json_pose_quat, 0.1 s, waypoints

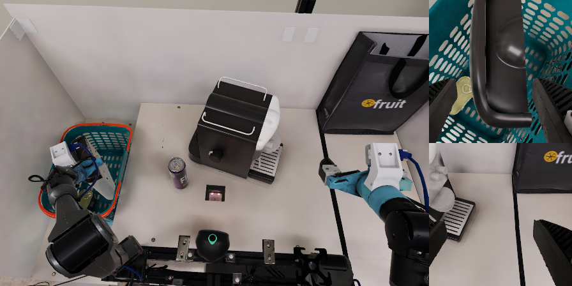R 206 -291 493, 79 -3 -62, 1 -100 5, 93. L 265 486 244, 51 25 -82, 52 -85 6, 78. Camera -93 28 1072, 51 2 -86, 5 -100 1
{"right": {"position": [0.206, -0.291, 0.493], "rotation": [0.022, 0.899, 0.016, 0.437], "gripper": 0.093}, "left": {"position": [0.265, 0.486, 0.244], "rotation": [0.052, -0.917, -0.267, -0.293], "gripper": 0.078}}

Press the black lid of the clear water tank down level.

{"left": {"position": [0.275, 0.489, 0.256], "rotation": [0.036, -0.903, -0.285, -0.319], "gripper": 0.067}}
